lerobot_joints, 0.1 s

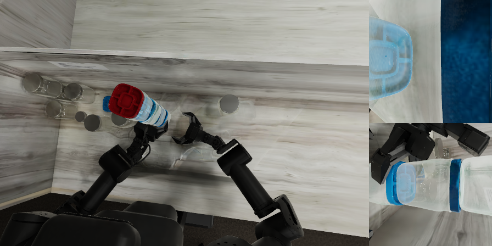R joints 2 -41 41 -101 -21 -5 29, 337 -26 138, 33 90 -27, 94 -34 0, 106. L joints 21 20 -29 -120 14 31 18, 366 67 98, 80 -27 -53, -33 -95 -1, 92. Camera 296 -165 949, 6 12 -99, 9 -99 -12
{"right_j1.pos": 1.5, "right_j2.pos": -40.9, "right_j3.pos": 40.6, "right_j4.pos": -100.6, "right_j5.pos": -21.3, "right_j6.pos": -4.8, "right_j7.pos": 29.1, "right_grip.pos": 99, "left_j1.pos": 20.9, "left_j2.pos": 20.4, "left_j3.pos": -28.8, "left_j4.pos": -119.6, "left_j5.pos": 13.9, "left_j6.pos": 30.9, "left_j7.pos": 17.9, "left_grip.pos": 86}

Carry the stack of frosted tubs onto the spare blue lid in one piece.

{"right_j1.pos": 1.5, "right_j2.pos": -40.9, "right_j3.pos": 40.6, "right_j4.pos": -100.6, "right_j5.pos": -21.3, "right_j6.pos": -4.8, "right_j7.pos": 29.1, "right_grip.pos": 100, "left_j1.pos": 22.1, "left_j2.pos": 19.3, "left_j3.pos": -26.2, "left_j4.pos": -129.5, "left_j5.pos": 15.8, "left_j6.pos": 38.9, "left_j7.pos": 22.2, "left_grip.pos": 47}
